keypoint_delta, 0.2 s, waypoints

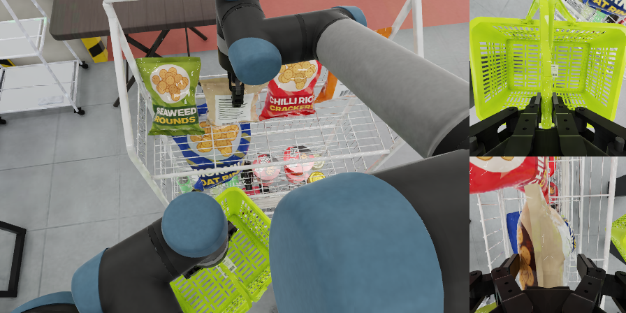R 4 611 467, 0 100 1, 9 1 -100, 71. L -45 646 80, 0 100 0, 71 0 70, 11. Camera 1651, 0 91 42, 100 -1 0

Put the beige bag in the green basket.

R500509499501500494501499502 L500500500492500493508500507
